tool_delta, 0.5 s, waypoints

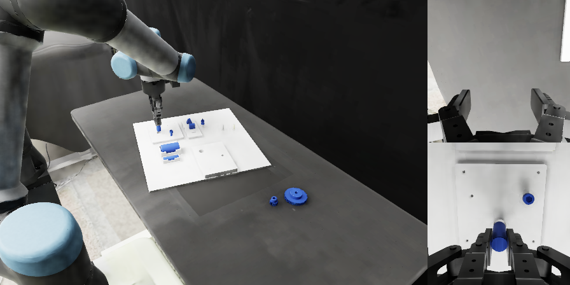R -195 588 981, 0 100 0, 31 0 -95, 14. L -350 491 1168, 1 100 0, 31 0 -95, 60. Camera 660, 0 57 82, 100 0 0

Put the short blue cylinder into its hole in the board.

R499501505500500500486 L500500500500500500499
